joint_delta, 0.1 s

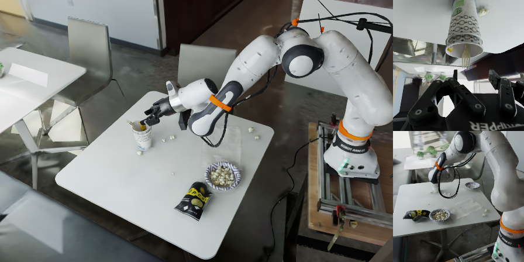R joints 9 49 4 -98 10 202 -11, 833 146 191, 81 13 -58, -16 99 0, 63. Camera 315 995 997, 24 -70 -67, -95 -31 0

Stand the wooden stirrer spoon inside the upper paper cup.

R542370447411520361513525
